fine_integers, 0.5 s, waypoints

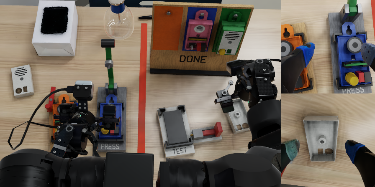R 319 -274 38, 0 -1 -100, 28 -96 1, 70. L 293 123 81, 68 -11 -73, -7 -99 9, 72. Camera -99 -8 1012, 42 1 -91, 2 -100 0
31931,-27407,3800,31013,4418,-16,7034,29257,12346,8069,28192,-401,11111,7185

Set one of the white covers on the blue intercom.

31901,-27214,1459,31023,4406,-71,7120,29263,12352,8072,28194,-397,11114,7232
